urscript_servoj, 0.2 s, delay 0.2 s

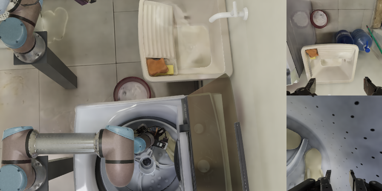R joints 87 -5 96 -211 -75 61, 635 -131 339, 48 22 -85, 72 44 53, 38. L joints 72 -127 112 -103 -80 -15, 377 362 1133, 51 1 -86, 0 100 1, 88. Camera 523 -193 2177, 1 15 -99, 100 -6 0
servoj([1.5209, -0.0824, 1.6792, -3.6762, -1.3169, 1.0655]) # right
rq_move(145) # right
servoj([1.2501, -2.2129, 1.9493, -1.8062, -1.4024, -0.2656]) # left
rq_move(0) # left

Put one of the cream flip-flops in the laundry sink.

servoj([1.5477, 0.1010, 1.5261, -3.6801, -1.4115, 0.5888]) # right
